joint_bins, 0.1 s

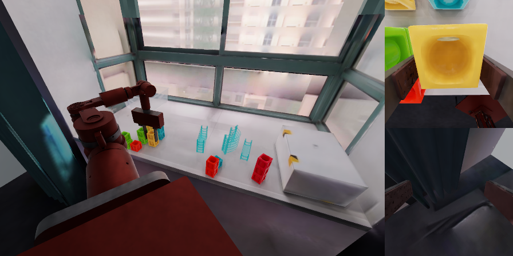R joints 113 -77 -85 -78 17 53 -9, 613 -404 -99, 76 1 -65, 1 -100 0, 94. L joints -2 -11 -2 -94 -89 94 -30, 246 767 56, 1 1 -100, 61 -79 0, 57. Torso joints 480. Base. Head 58 33. Camera 78 45 589, 43 71 -55, 86 -52 0

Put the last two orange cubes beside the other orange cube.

128 128 128 128 128 128 128 255 126 129 125 129 128 133 128 152 128 128 128 128 128 128
